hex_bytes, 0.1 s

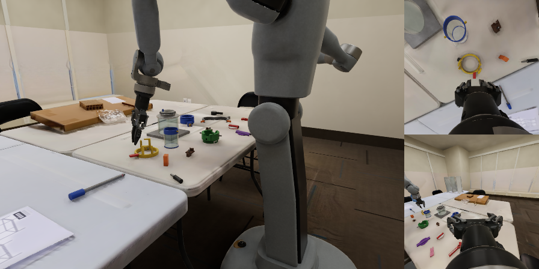R 320 55 1621, -96 28 2, 3 3 100, 102. L -251 303 922, -23 97 -12, 48 0 -88, 31. Camera 371, 0 29 96, 100 0 0

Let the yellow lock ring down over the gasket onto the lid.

8008008008008008000008027FC840800800800B33
